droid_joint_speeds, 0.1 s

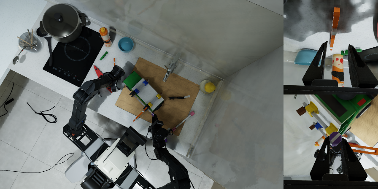R joints 54 91 -47 -37 -16 103, 343 -14 165, 60 61 -52, -68 5 -73, 17. L joints 0 92 -60 7 22 137, 395 390 59, 34 35 -87, -72 69 -1, 32. Camera 237 8 1458, 12 10 -99, 65 -76 1

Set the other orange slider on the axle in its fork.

[0.00, 0.00, 0.00, 0.00, 0.00, 0.00, 1.00, 0.02, 0.08, -0.02, -0.09, 0.02, 0.08, 0.66]
